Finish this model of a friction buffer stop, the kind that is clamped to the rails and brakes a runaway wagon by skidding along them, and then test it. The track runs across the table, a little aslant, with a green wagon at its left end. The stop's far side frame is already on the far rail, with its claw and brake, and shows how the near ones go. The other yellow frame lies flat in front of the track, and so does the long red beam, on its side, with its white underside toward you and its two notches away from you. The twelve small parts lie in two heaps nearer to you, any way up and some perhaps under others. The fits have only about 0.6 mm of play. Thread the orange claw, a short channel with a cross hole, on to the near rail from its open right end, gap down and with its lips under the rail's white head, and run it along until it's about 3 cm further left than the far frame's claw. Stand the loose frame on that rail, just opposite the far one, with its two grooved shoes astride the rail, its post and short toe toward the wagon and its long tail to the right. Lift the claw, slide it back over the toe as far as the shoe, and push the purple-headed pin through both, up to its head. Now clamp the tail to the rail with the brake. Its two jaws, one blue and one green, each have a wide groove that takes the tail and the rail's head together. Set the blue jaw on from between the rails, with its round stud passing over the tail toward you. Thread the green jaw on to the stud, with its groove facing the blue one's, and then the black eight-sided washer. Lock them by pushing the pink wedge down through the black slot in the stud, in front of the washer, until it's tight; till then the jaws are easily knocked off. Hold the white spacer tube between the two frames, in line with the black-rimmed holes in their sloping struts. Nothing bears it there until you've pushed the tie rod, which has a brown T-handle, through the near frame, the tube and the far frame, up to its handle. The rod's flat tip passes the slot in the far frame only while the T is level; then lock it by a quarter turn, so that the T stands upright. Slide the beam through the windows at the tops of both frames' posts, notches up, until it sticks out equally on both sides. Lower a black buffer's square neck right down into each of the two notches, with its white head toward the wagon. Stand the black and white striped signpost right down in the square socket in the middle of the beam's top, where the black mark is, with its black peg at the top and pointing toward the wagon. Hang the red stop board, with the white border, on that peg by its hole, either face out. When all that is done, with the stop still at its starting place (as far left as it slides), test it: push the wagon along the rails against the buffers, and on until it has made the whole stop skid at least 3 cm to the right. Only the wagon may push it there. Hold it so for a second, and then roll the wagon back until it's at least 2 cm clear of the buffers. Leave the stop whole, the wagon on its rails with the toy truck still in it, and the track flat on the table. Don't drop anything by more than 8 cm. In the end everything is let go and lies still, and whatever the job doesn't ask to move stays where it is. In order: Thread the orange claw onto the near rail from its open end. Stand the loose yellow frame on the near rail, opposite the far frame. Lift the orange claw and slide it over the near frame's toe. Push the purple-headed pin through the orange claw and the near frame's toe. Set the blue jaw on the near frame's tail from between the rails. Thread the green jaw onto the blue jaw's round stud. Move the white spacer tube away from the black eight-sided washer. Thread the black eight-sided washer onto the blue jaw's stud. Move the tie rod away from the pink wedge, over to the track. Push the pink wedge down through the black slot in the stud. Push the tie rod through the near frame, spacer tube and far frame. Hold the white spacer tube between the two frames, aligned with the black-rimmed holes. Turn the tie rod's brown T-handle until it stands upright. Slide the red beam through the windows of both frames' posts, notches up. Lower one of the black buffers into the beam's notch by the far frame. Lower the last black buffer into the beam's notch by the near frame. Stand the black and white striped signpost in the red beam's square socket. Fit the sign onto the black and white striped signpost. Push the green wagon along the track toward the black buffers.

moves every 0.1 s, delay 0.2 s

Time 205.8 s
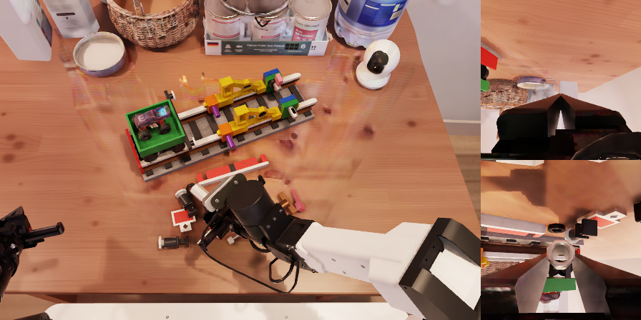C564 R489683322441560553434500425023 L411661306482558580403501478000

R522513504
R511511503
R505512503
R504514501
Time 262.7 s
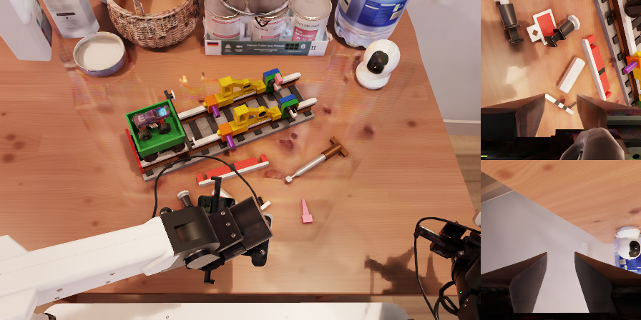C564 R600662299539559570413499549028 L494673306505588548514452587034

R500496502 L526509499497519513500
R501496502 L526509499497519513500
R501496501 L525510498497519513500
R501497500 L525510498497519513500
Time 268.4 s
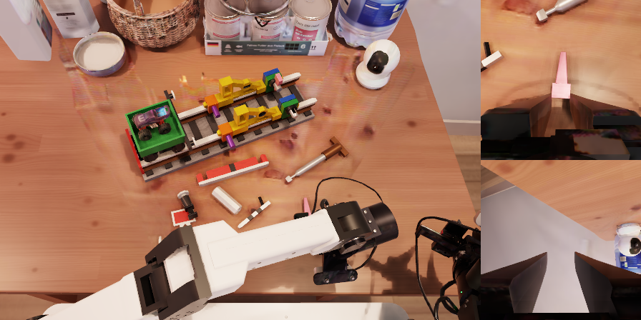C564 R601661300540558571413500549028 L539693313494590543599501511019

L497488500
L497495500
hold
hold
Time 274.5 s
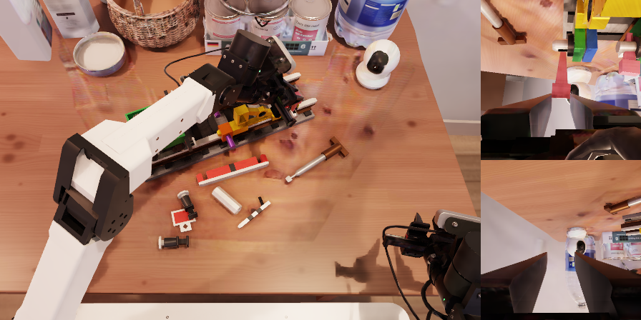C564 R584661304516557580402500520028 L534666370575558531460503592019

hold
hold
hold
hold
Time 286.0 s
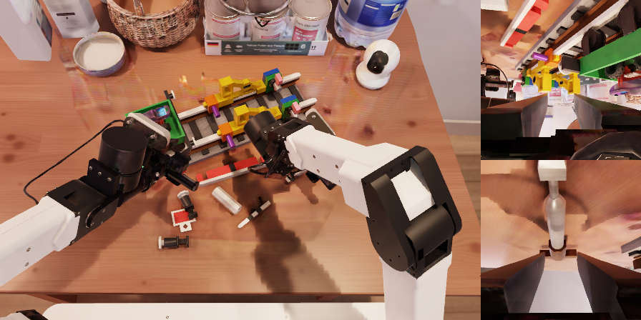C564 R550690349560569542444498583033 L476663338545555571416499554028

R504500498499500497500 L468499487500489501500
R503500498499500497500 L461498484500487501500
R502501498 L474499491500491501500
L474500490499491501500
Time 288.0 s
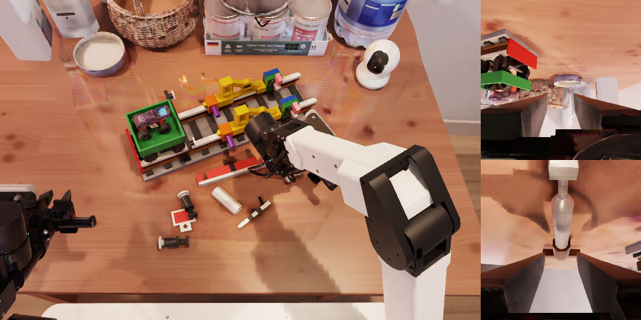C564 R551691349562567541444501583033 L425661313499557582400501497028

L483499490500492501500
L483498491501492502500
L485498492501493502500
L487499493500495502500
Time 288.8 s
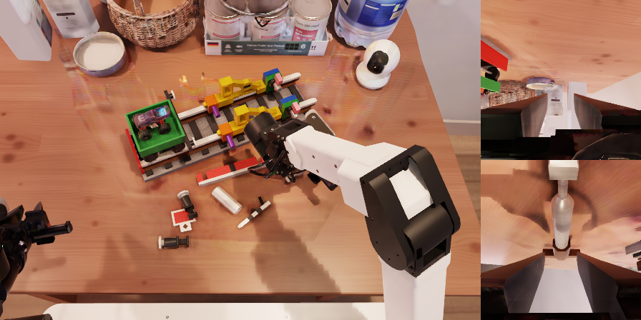C564 R551691349562567541444501583033 L415662308486558580402501482028

L491498495500497502500
L493499496500498502500
L496498497
L498497499
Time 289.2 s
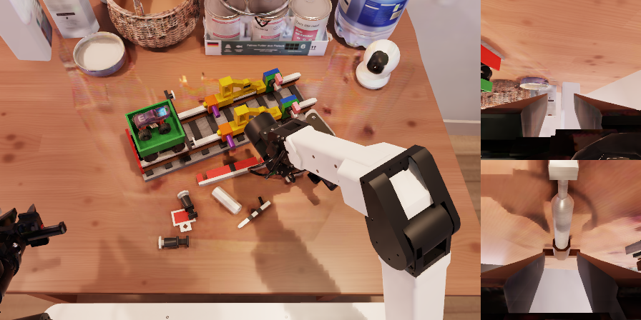C564 R551691349562567541444501583033 L412662306484559579402502479028

L498498499
L497497499
L496497499
L497498499
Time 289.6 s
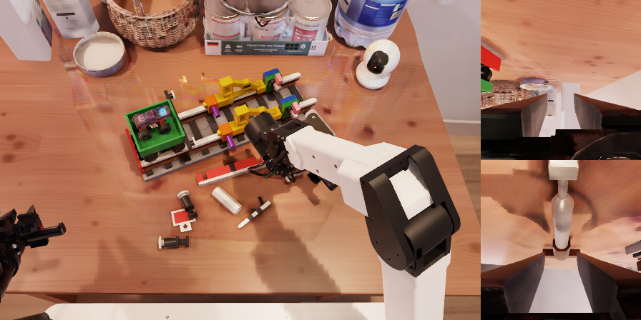C564 R551691349562567541444501583033 L412662306484558580402502479028

L498498499
hold
hold
hold
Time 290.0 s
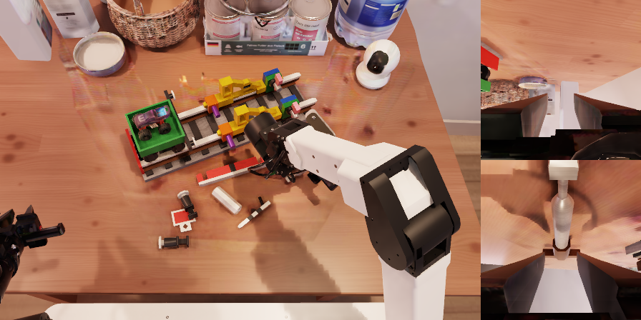C564 R551691349562567541444501583033 L411661306483558580402500479028

hold
R503503503
R507507505501500501500
R508509506
R507509505
R505508505
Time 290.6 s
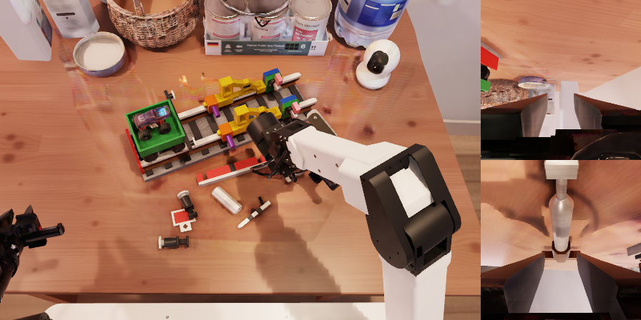C564 R552692350562567541445500583033 L411661306482558580402500478028

R506508505
R504505503500500500475
R502503501500500500475
R501502500499499500487
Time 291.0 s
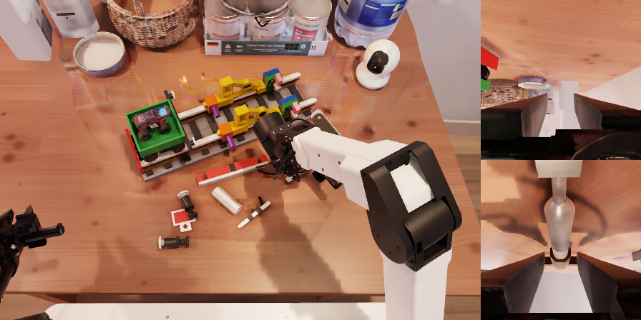C564 R554694351562567541445499583027 L411661306482558580402500478028

R501502500499499500490
R501502499500500500490
R501502499500500501490
R501494499
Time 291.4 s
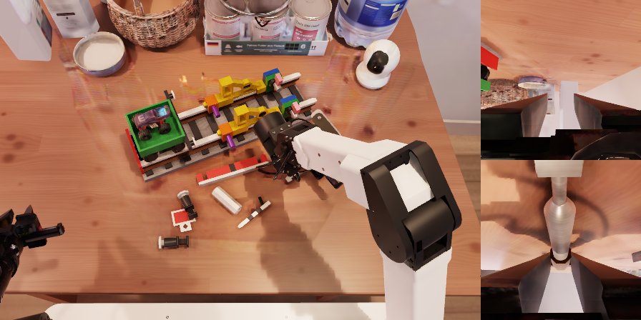C564 R554694352561567542444499583019 L411661306482558580402500478028

R500487499
R500480499
R499474501
R499478501
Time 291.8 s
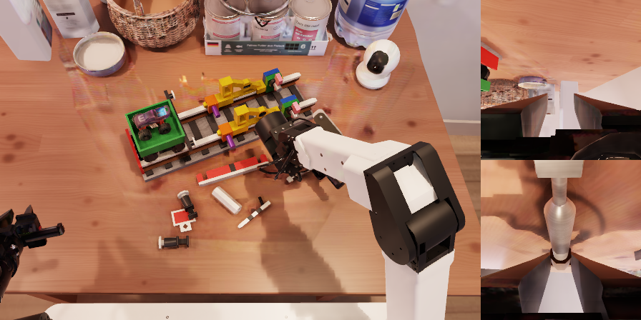C564 R555693351561568541444500583019 L411661306482558580402500478028

R499483500
R499490500
R499494501
R498495501
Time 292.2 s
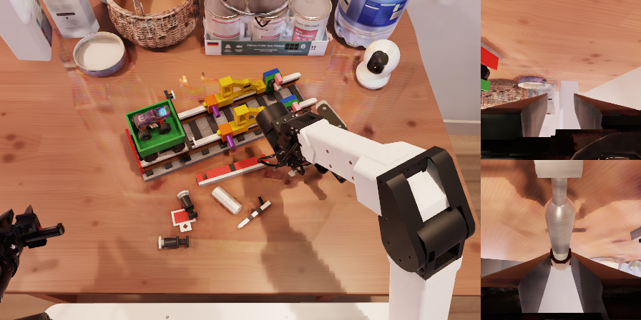C564 R555686351561568541444500583019 L411661306482558580402500478028

R498495501
R498496501
R498496501
R499496501
R499497501
hold
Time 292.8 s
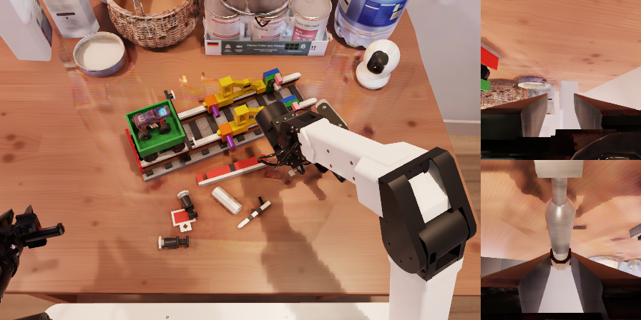C564 R555686351561568541444500583019 L411661306482558580402500478028

hold
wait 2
R496495498497498502490 L504501501500505502500
R491489495494496505490 L507501502501510505500
R483488491490493510490 L511502504502516507500
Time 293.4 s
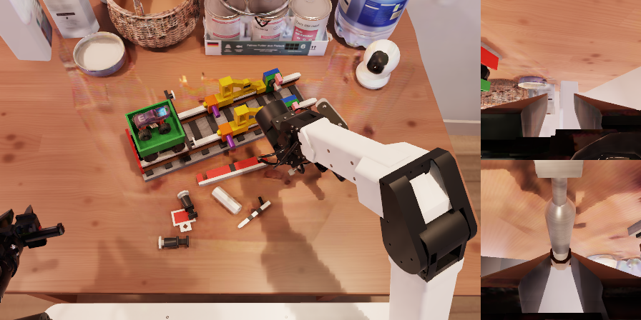C564 R554685351561568541444500583019 L411661306483558580402500479028

R478490488486492512490 L513503506502519508500
R474493485484490513490 L515502507503521509500
R473493483484490513490 L516501507504521510500
R471493482485489513490 L517502507504521511500
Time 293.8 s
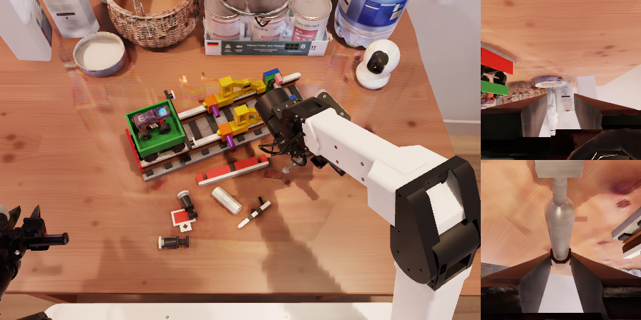C564 R548680349548580537438501579019 L415662307493555583400492497028

R470492482486489514490 L518502507505521511500
R469492482486489514490 L518502507505521510500
R468492482486489514490 L520502507506521510500
R467493480486489515490 L520502507507520510500
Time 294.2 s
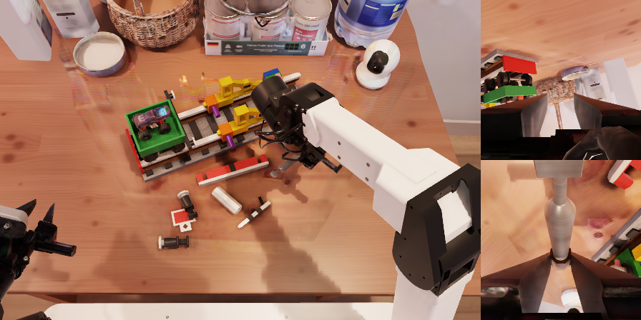C564 R537676343529592527429502570019 L420662309508550586405478521028

R467494480486489515490 L520502507507520510500
R467494480486489515490 L520502507507519510500
R466493480487488515490 L520502507508519510500
R467493480487488516490 L520502507509519510500
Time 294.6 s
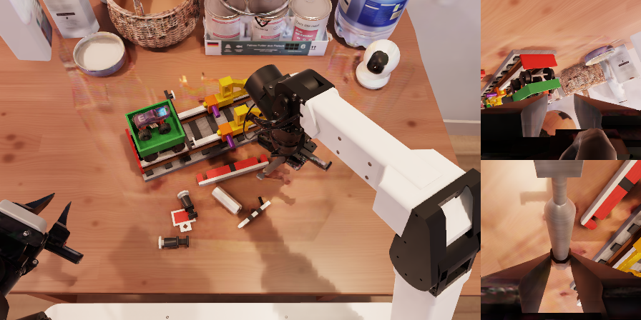C564 R525672338507599514420497561019 L427663312523545586416464541028

R467493481488489517490 L520502507509519510500
R468494482488489517490 L521502507510519510500
R468493483488489517490 L521502507510519510500
R471493483489489517490 L521501507511518510500
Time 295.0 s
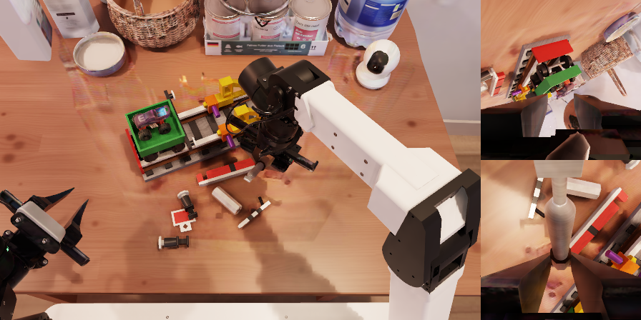C564 R513669332486599500415488551019 L434664314537540584433449554028

R473493484489489518490 L520501506511518509500
R477494487491491516490 L520502506512518509500
R481495490492492514490 L521502506512518509500
R489497495495495509490 L522501506513517509500
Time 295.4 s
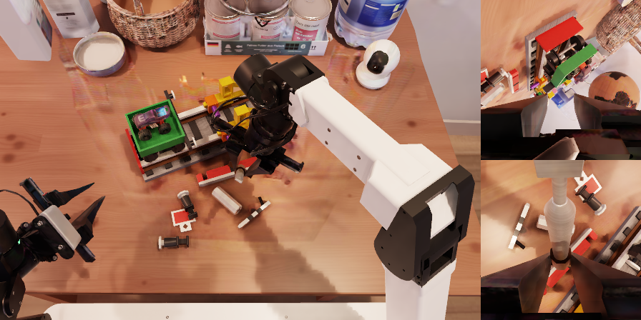C564 R503667327468594485412477542019 L441665317551535579453435559028

R495499497497498505490 L521501506513517508500
R497500499499499503490 L521502505514517508500
R497500499 L521501505514517508500
R497500499 L521501505515517507500
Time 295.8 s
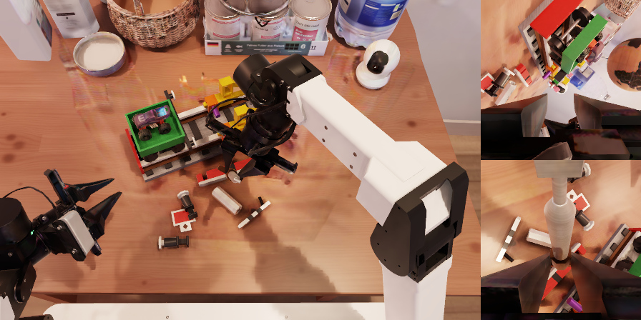C564 R500666325461590479413472539019 L448666320563530571474422556028

R497499499 L521501505515516507500
R498499499 L521499505516516507500
L520499505516516507500
L520501504516516506500
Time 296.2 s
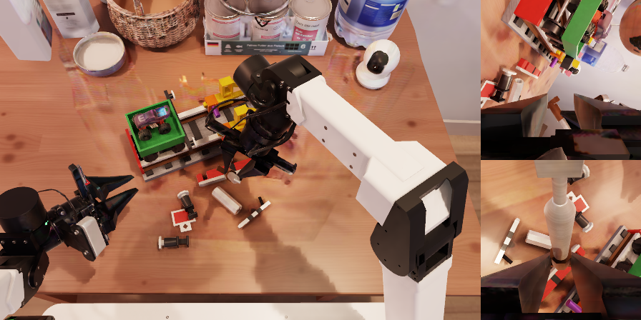C564 R500666325460589479413470539019 L455668322574525562492411545028

L521502503516516506500
L521501503516515505500
L520502503516515505500
L519502503516515504500
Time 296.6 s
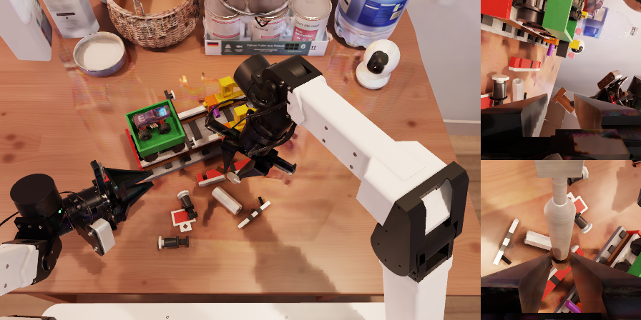C564 R499666325459589479413470539019 L463668325584520551507404526028

L520503502516515504500
L520503501516515504500
L519504501516515504500
L519505501516514503500
